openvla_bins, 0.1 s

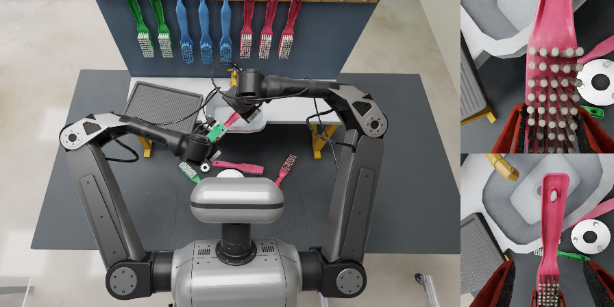R 18 -133 875, -11 6 99, 72 70 4, 54. L -76 -33 937, 7 -11 99, 72 69 3, 35. Camera 1172, 1 -41 -91

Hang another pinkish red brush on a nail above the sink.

129 129 137 128 128 128 142 128 128 128 128 128 128 0
